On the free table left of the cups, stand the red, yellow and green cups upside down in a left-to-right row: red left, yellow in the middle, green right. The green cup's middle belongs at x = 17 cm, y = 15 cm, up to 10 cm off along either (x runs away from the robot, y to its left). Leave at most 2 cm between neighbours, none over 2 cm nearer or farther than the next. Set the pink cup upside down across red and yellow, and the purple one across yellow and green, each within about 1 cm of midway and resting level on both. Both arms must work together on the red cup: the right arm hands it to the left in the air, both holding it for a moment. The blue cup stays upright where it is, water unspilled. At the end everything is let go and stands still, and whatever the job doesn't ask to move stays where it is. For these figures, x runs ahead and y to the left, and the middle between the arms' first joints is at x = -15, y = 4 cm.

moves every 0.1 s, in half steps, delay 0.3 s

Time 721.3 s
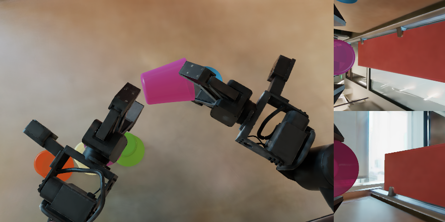C574 R512650310415500553500600500078e609649212 L496651303552500585500400500083e458649172

L518498501502502500490
L508498501500502500471
L504500501500500500476e483498503
Re515496510 L502500500500500500484e483496503
Re513496510 L502502498500502500492
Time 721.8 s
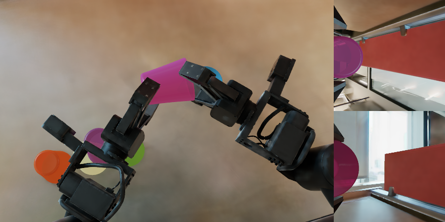C574 R512650310415500553500600500078e611649214 L503651305552500585500400500071e459650174

R500498500500498500523 L500502500500502500492
R500500500500498500523 L500502500500500500492
R512502502500500498517 L485500496
R524502502 L469498491
R550502504 L430494479501502506490
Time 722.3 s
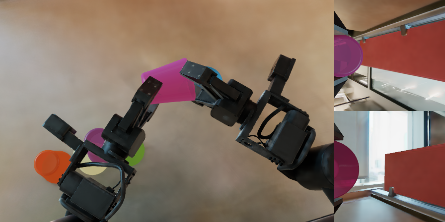C574 R512650310415500552500600500089e613648215 L503650305552500585500400500060e456649174

R570502505 L400490468500502510490
R586506507 L386486464501506535490
R590504506 L391482459501514555490
R580506506 L409478463504516563490
R568506507 L426484468502516565490
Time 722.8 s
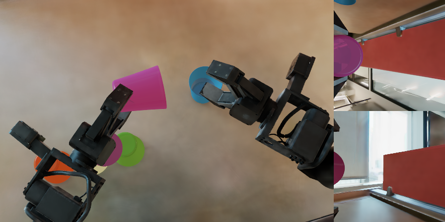C574 R523650311415499552499600500100e620644214 L488649300554503584506400500060e445643171

R548506505 L438488470502516565490
R532506505 L441490475504516567490
R516506502 L449494474502518567490
R508504501 L453496474502518565490
R504504501 L457500477504518565490
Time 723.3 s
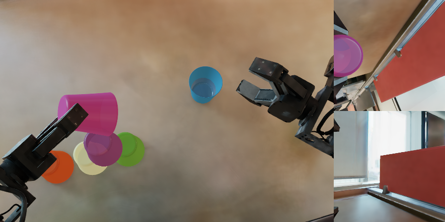C574 R539650311415500552500600501100e631637213 L467646291555534576559419493060e423624167

R502502502 L459504477504516565490
L461514476502516563490
L466526474502518563490
L476566474502514551490
L488600474501512535490
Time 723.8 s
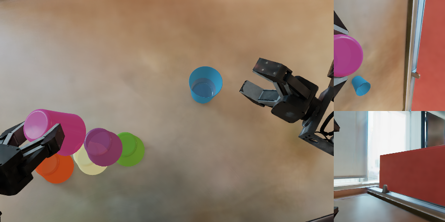C574 R540650311415500552500600500100e632636212 L456647285539560570591462482060e415613168

L508610475496506512490
L521602485
L518574491
L513546496
L504518501
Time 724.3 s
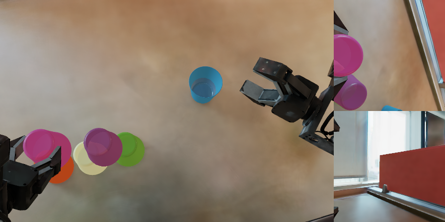C574 R540650312415500552500600500100e632636212 L449664281519570569596502472060e415610165

L502506500
hold
hold
hold
hold
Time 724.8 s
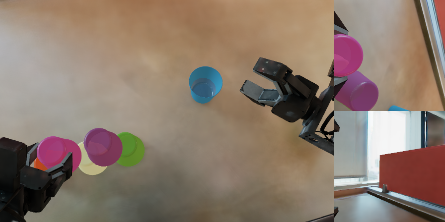C574 R540650312415500552500600500100e632636213 L452675280521571568596500471060e415612166

L500504502
L500508500
L500516500
L500520500
L502520498
L502516498
L502510498
L500506500
